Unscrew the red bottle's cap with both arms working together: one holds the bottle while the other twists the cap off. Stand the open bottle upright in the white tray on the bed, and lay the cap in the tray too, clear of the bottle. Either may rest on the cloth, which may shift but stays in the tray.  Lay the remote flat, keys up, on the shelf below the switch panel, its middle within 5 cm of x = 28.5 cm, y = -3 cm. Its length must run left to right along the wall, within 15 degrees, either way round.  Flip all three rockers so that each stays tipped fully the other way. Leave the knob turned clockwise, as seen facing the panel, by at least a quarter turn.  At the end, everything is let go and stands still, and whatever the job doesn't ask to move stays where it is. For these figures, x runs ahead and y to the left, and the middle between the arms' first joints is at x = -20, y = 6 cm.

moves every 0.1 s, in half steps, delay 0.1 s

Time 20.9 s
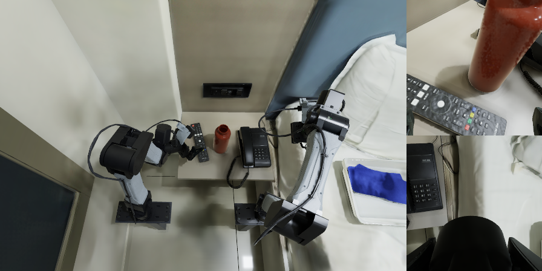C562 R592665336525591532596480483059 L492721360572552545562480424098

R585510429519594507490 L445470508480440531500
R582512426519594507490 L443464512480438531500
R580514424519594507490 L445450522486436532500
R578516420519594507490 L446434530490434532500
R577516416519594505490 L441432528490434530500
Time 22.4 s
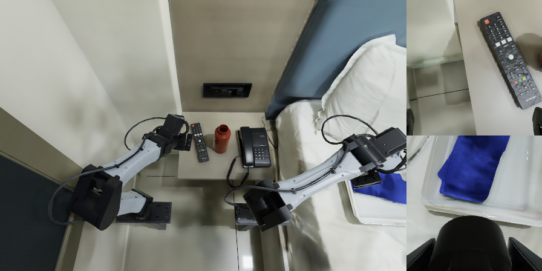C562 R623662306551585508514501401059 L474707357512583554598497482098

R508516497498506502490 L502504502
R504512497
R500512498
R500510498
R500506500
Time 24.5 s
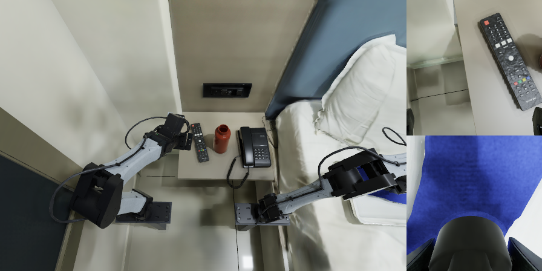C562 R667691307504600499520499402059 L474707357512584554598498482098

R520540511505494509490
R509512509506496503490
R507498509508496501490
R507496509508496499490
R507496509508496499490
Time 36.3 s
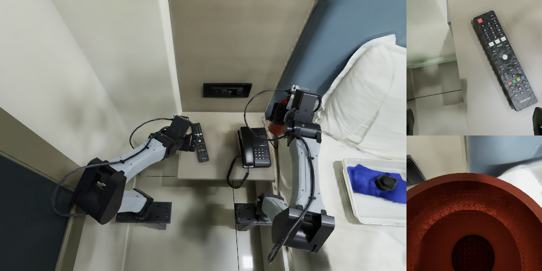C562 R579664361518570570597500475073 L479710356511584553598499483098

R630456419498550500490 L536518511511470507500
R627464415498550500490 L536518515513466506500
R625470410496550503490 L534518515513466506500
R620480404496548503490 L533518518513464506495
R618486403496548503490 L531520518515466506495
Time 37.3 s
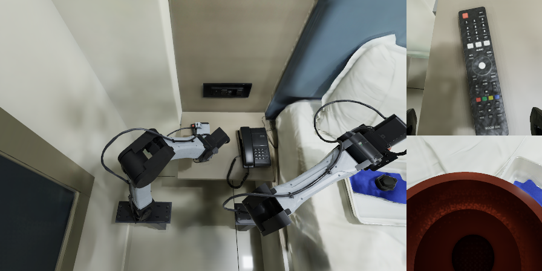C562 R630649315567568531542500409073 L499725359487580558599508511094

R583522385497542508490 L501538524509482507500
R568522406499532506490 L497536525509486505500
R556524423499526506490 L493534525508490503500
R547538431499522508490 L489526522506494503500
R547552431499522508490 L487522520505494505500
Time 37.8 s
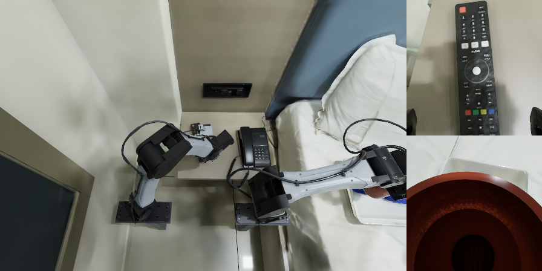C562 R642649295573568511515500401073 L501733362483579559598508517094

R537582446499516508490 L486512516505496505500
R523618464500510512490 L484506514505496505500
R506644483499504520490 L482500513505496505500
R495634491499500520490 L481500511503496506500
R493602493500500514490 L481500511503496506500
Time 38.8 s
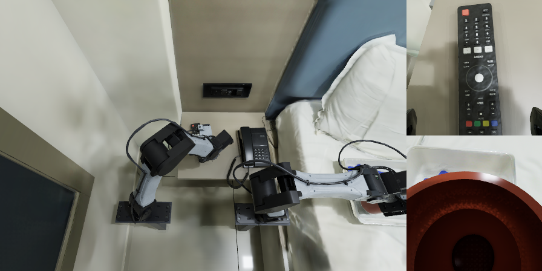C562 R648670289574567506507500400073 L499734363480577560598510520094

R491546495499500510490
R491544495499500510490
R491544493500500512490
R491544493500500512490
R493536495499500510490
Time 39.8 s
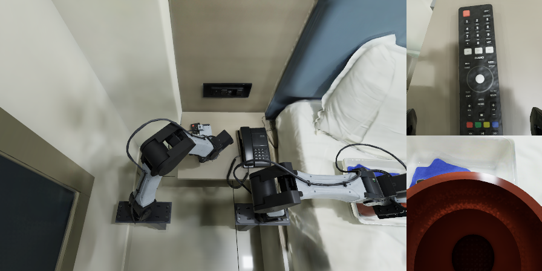C562 R647674288572569505506500400073 L499734364480577560598510520094

R500508502
R498506502
R498506502
R500506502
R500504500
R498504500
R500504500
R500504500
R500504500
R500504500
R500504500
R500504500
R500504502
R500504500500500500526 L500516514500498500493
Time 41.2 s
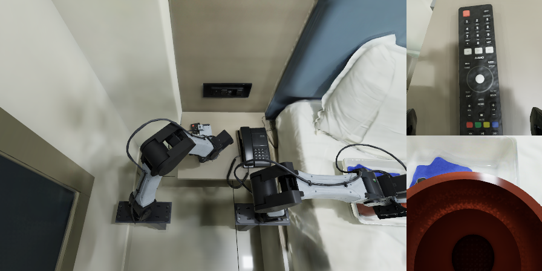C562 R647674288572570506507500400073 L499734364480577560598510520094

R500504500500500500526 L500532526500496500493
R500504500498500500521 L495546535500496500494
L491546538
R486486498 L491542536500500500495
R473476498 L492540531
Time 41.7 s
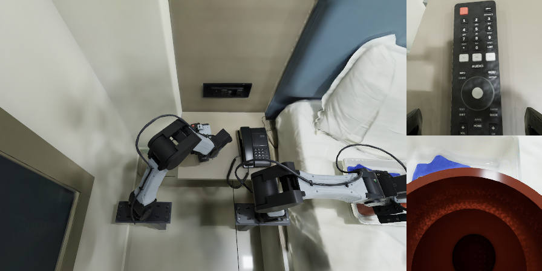C562 R647675288571570506508501400098 L498742369478577560597510523084

R457452498 L494536527
R451428497499502492500 L493534523
R451404497500502488500 L496522517
R455384496500502484500 L499510510
R455374496499500482500 L501504504
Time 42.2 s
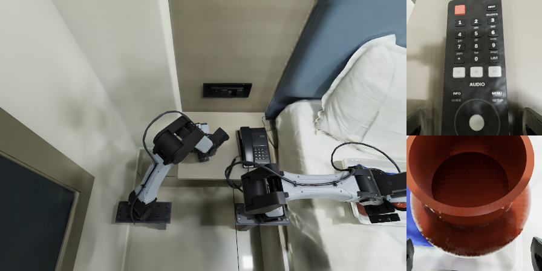C562 R636669288566575506508501400098 L497748373478577560597510523081

R455372496500500484500 L500504502
R463386497500500484500 L500504502
R471400498500502484500 L500504502
R481430497500502486500 L498504502498502498460
R492450497498502488500 L498504500498500500460
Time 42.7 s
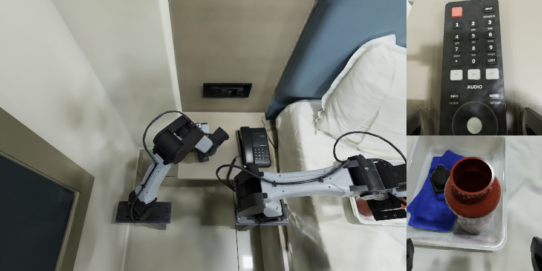C562 R628653288568573506508501400098 L497749374479577560597510522060

R494464499499500490500 L498502498500500500460
R496468499499500490500 L500502498500500500460
R496468499499500490500 L500502498500500500460
R496468499499502490500 L500502498500500500460
R496472499499502492500 L501480496
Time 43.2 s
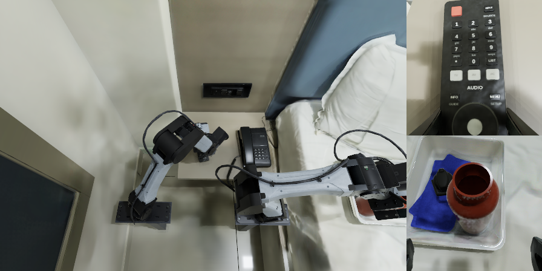C562 R628651288570572506508501400098 L497749374479577560597510522049

R497482496 L503458492
R500494498 L515432490
R500500498 L531408494
L539414507509498491490
L543426518516498486490
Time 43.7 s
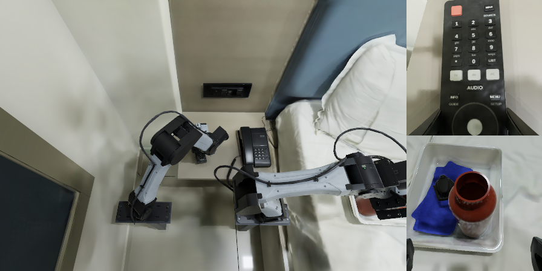C562 R628649287571570506507501400098 L495745371474580554596517521049

L528446514514498488490
L518456510511498492490
L516458510509498493490
L518458510509498493490
L516462510509500493490
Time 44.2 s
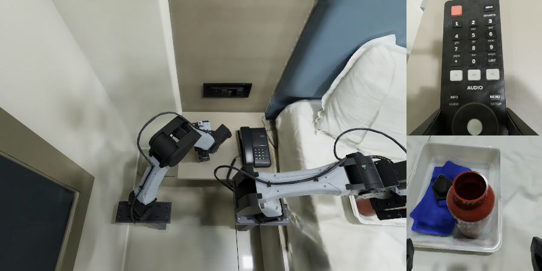C562 R628649287571570505507500400098 L498741372477579557597513522049

L513472508507500495490
L505486505
L501496504
hold
hold
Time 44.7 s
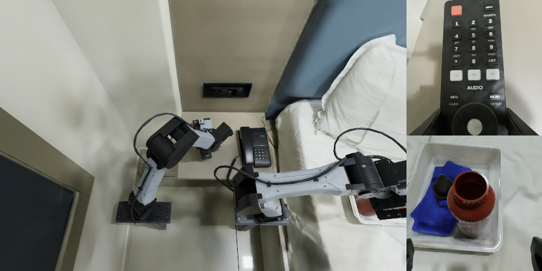C562 R628649287571570505507500400098 L500737373479578559597510522049

hold
hold
hold
L503498510500518502490
L507496521503538504490
L506498529501564508490
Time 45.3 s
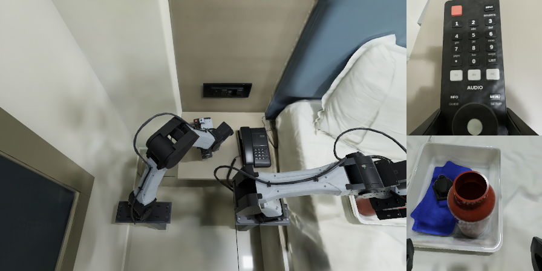C562 R628649287571570505507500400098 L503735376485575564598505517049

L497506525494582517490
L495514525491594523490
L507518521491604523490
L521518519493610521490
L529518516495612519490
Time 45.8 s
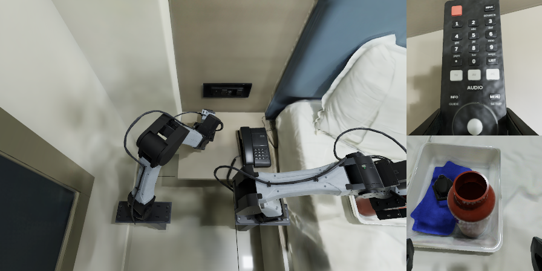C562 R628649287571570505507500400098 L503733385510573567596510474049

L536520515496614515490
L545518520499616510490
L556520524501616506490
L555534515499616506490
L558544508499616504490
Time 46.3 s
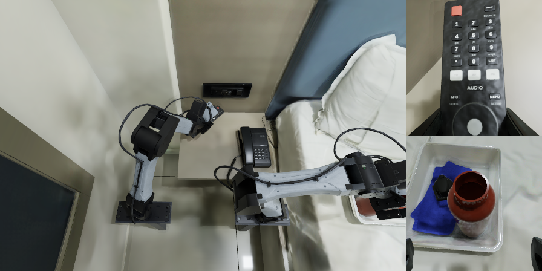C562 R628649287571570505507500400098 L508733396542577548557518420049

L562542507502614500490
L565548505503592494490
L564554499505572491490
L555560488501548490490
L544564482497530490490
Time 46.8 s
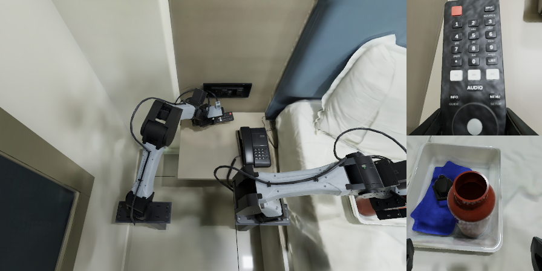C562 R628649287571570505507500400098 L517739402557578525513521403049

L539562478493520491490
L542556480493516491490
L534544481493514491490
L524532481493512491490
L516526482493510491490
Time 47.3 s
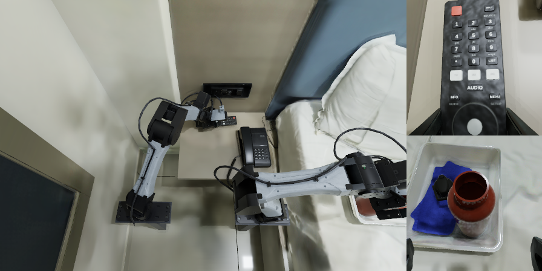C562 R628649287571570505507500400098 L521745402558579522509520403049

L514526482493510491490
L514526482493510491490
L514526482493510491490
L512522482493508493490
L508514487495506495490
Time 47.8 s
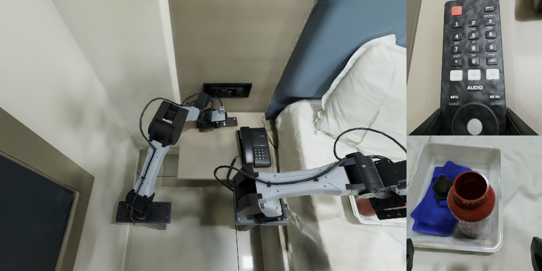C562 R628649287571570505507500400098 L522748400560578519507518402049

L505502493497504496490
L503502495
hold
hold
hold
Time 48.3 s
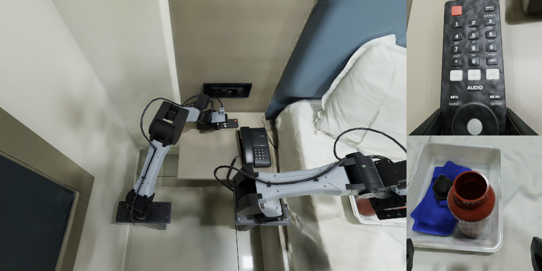C562 R628649287571570505507500400098 L523748400562577517506517402049

L498502500500500500514
L498502500500500500514
L500502500500500500513
L498504500
L498504500
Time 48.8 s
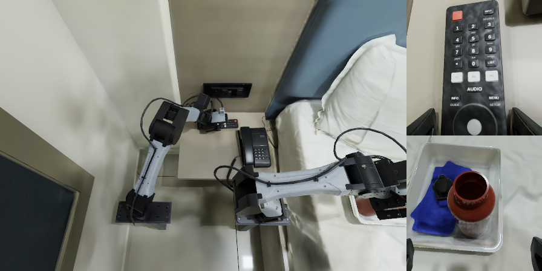C562 R628649287571570505507500400098 L523748400562576517505517402062

L496504501
L492486501500498502516
L488470502500498502516
L480450501497494496507
L472428500497490492500
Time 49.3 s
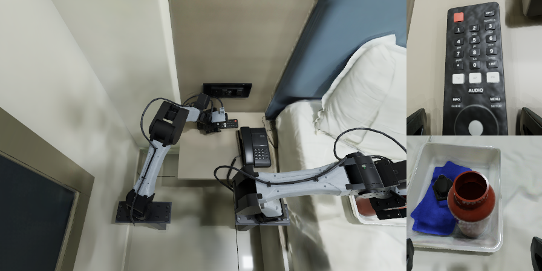C562 R628649287571570505507500400098 L523748400563576516505517402078

L479412497492472475495
L482404499486454460495
L485416496474440447493
L488438486464436443495
L487454482455434440493
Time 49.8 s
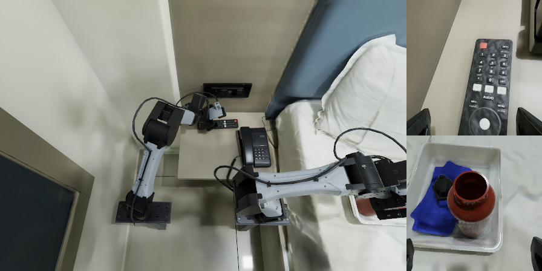C562 R628649287571570505507500400098 L522736400574559532531512406069

L487458482453432438495
L490456485453432436494
L489454491455430436500
L493456493455430436494
L491460495455428436500
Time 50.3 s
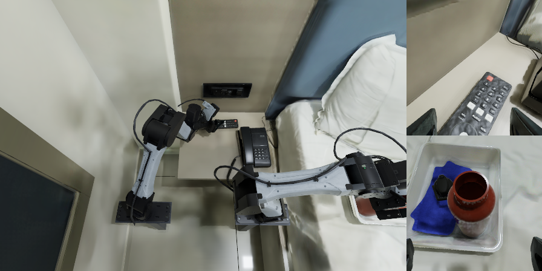C562 R628649287571570505507500400098 L522730398578535553562476425059

L488466500457428435494
L482470504459426435500
L479474507460426433494
L475482508462424433500
L473486510464424432495
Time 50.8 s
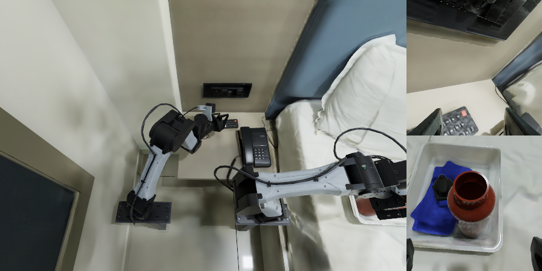C562 R628649287571570505507500400098 L526721397564516575565437458050

L469490510464424432500
L470486514470424430494
L473472520476424427495
L480460527483426424495
L482456529487426423500
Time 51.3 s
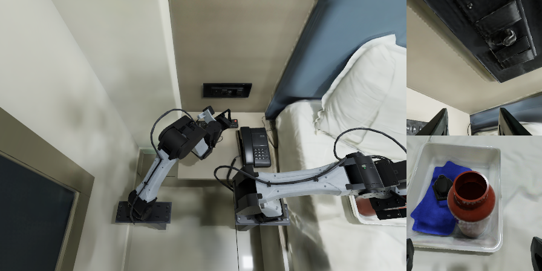C562 R628649287571570505507500400098 L529717397536509593542409493041

L487454536496432426500
L489456540502436429500
L482472547503450447500
L475488550501462465500
L472500548499474482500
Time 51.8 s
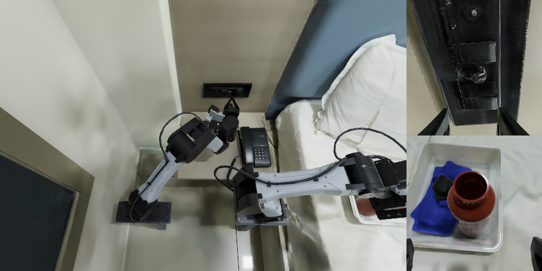C562 R628649287571570505507500400098 L534708405508499600505400498040

L474506548499482492500
L472508534497486496500
L471508522498488498500
L475506512498492498500
L479506507498492500500
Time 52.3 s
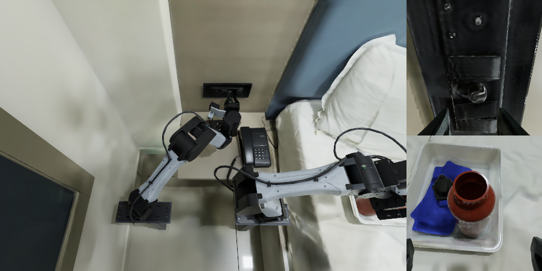C562 R628649287571570505507500400098 L534708410505498600501400498040

L479506507496492501500
L479506507496492501500
L481504507498492500500
L484500504500494498500
L492500501
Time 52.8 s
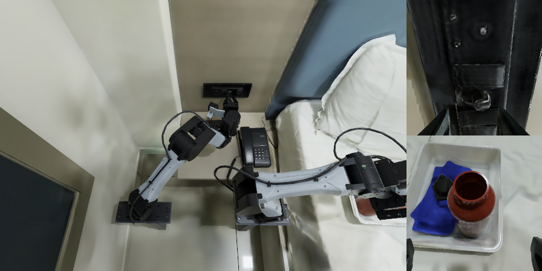C562 R628649287571570505507500400098 L532709411502499600501400499040

hold
hold
hold
hold
L503494504
L505486509
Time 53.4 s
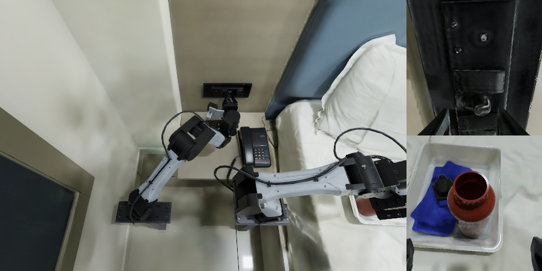C562 R628649287571570505507500400098 L531709411501500600501400500040

L506484513
L507478519
L505482520
L505488520
L504496514
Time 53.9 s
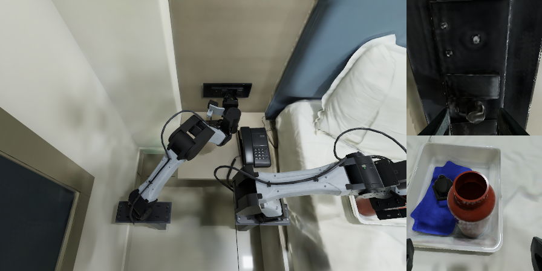C562 R628649287571570505507500400098 L531707414499499600501400500040

L505500507
L507504505
L508506503
L508504503
L506504503
L506504503500504502470
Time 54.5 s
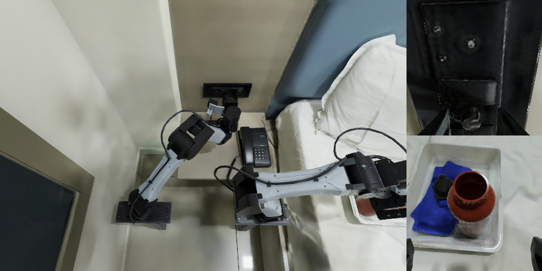C562 R628649287571570505507500400098 L531707415499499600501400499040

L506502501500502500470
L504500501500502500487
L502502502500502502494
L502502502500502502494
L502502502500502502494
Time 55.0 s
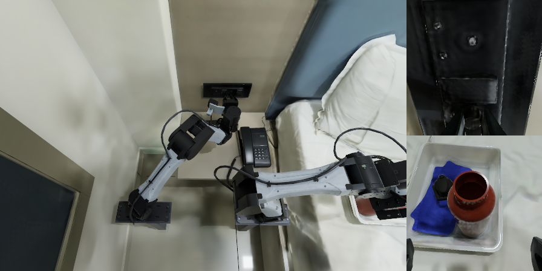C562 R628649287571570505507500400098 L532707415500499600501400499017

L502502502499502520490
L502502502500502540490
L502502502501502577490
L502502502499502605490
L502502502499502625490
L502502502499502635490
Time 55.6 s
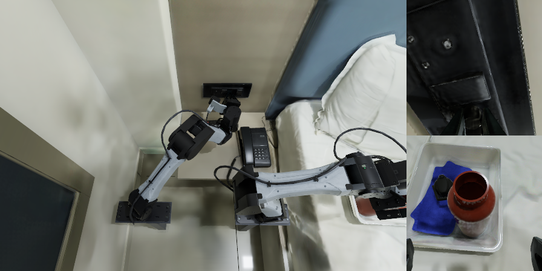C562 R628649287571570505507500400098 L531706415501499600541409499017

L502504502500502641490
L502506502498502644490
L500506502498502646490
L500508502498502646490
L498508500498502646490
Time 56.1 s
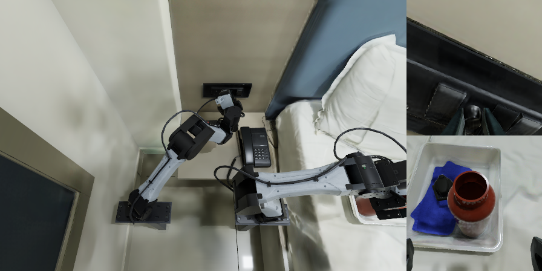C562 R628649287571570505507500400098 L532705415502500600595469498017

L498508500498500646490
L496510501498500646490
L494510501498500646490
L494510501498498646490
L492510501500498645490
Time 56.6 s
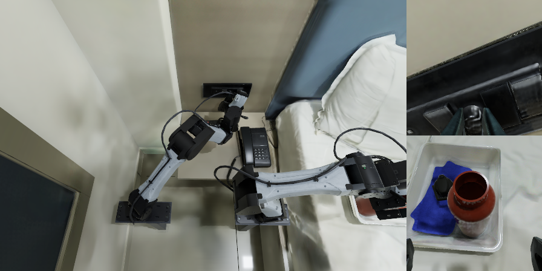C562 R628649287571570505507500400098 L533704415504503600586551495017

L492508501500498645490
L490508501500496645490
L488506502501496633490
L488506502501496621490
L488504502500496583490
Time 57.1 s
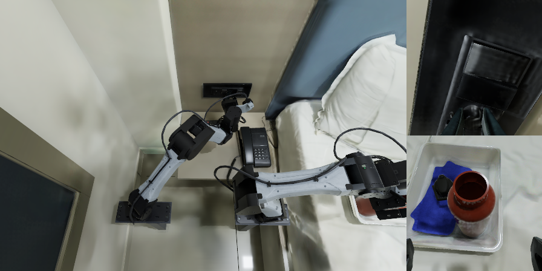C562 R628649287571570505507500400098 L534705415503504600520598495017

L488504502501496550490
L488504502499496524490
L488504502500496512490
L488502502499496506490
L488502502501496504490
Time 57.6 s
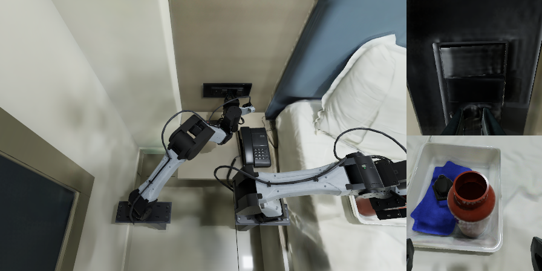C562 R628649287571570505507500400098 L535705415503505600500600495017

L490502501
L490502501
L490502501
L490502501
L490502501
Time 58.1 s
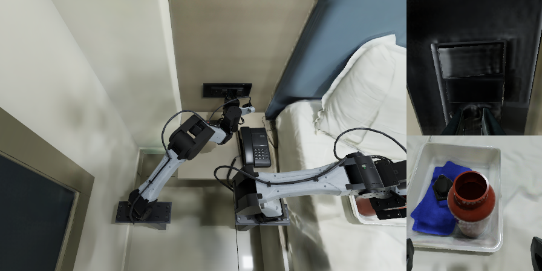C562 R628649287571570505507500400098 L535705415503505600498600495017

L490502501
L490502501
L490504501
L492502501
L492502501
L492504501
L492502501
L496502501500498500520
L500500500500500500520
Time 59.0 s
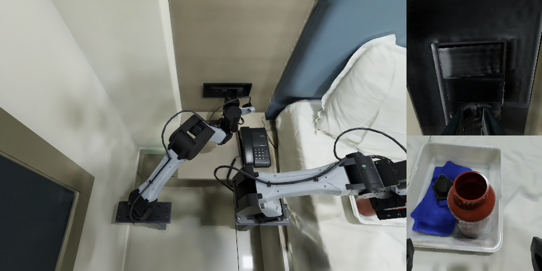C562 R628649287571570505507500400098 L534705415502504600499600496019

L504500499500502502514
L517500494500506502500
L519498479500506500500
L519500463500508500500
L519492463498506500481
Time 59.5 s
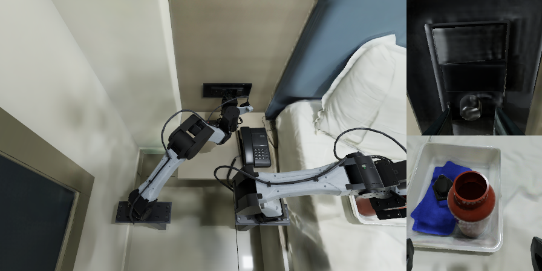C562 R628649287571570505507500400098 L530707414497504600498600496036

L528470468498510500481
L531446490501514496474
L531432504505520493483
L533426507507520491500
L529430508507518491500
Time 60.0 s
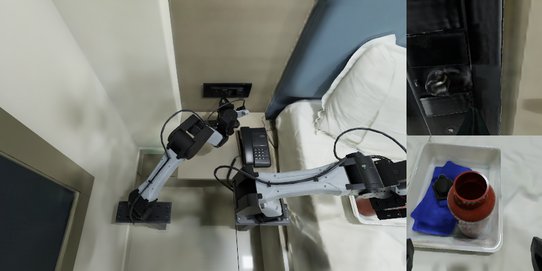C562 R628649287571570505507500400098 L526710414495508600495600492000

L536438501507518491500
L546440494507518491500
L551440489507520493500
L551440489507520493500
L551440489507520493500
L551440489507520493500
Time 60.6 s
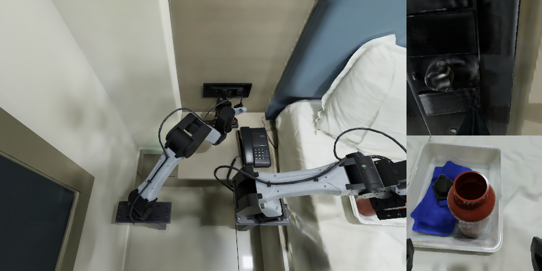C562 R628649287571570505507500400098 L524709415494507600495600492000

L536446497505516493500
L517456506505510493500
L498474512503502495500
L488488516
L469492525502494498500
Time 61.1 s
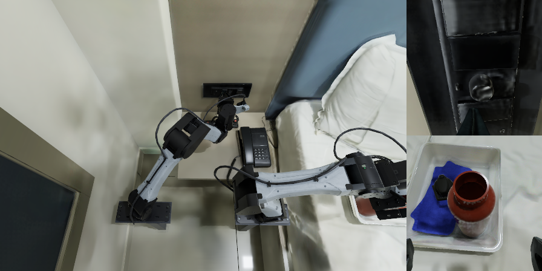C562 R628649287571570505507500400098 L527703415500506600497600494000

L454492533502490498500
L456492530502490498500
L458492528502490498500
L458492528502490498500
L458492528502490498500
L458492528502490498500
L458492528502490498500
L458492528502490498500
L458492528502490498500
L478496515502496498500
L500500500500500500500
L501502480
L503504461502500498500
L525512460
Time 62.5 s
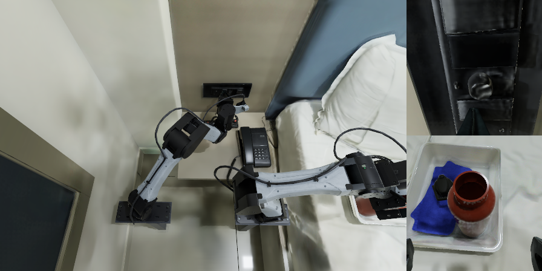C562 R628649287571570505507500400098 L526703414500505600497600495000

L552518468
L578526477
L589538487
L576560506496500503500
L555572517493502507500
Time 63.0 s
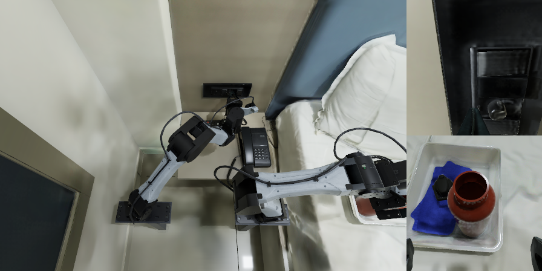C562 R628649287571570505507500400098 L540701411503502600500600498000

L523560521493500505500
L505546522
L500540512
L501544508
L501548506
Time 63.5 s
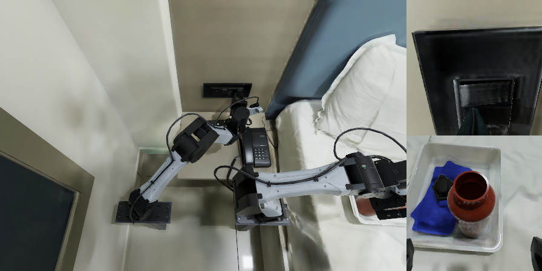C562 R628649287571570505507500400098 L542703413503503600500600497000

L503548506
L503548506
L503542504
L493526509498498502500
L486506514500496500500
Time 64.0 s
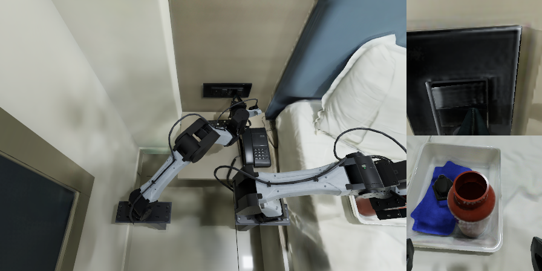C562 R628649287571570505507500400098 L542709414503505600497600495000

L476496519502494500500
L473492520502494500500
L463494525502492500500
L450496533502488500500
L452494531502490500500
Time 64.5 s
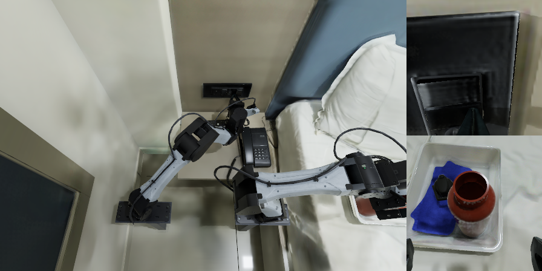C562 R628649287571570505507500400098 L540709415501505600498600495000

L454496531502490500500
L454496531502490500500
L454494531502490500500
L454496531502490500500
L454496531502490500500
L454496531502490500500
L456496530502490500500
L478498515500494500500
L500500500500500500500
L500500486
L500498474
L518494473502500500500
L533486479500502500500
L550476483502504500500
L561472485504506497500
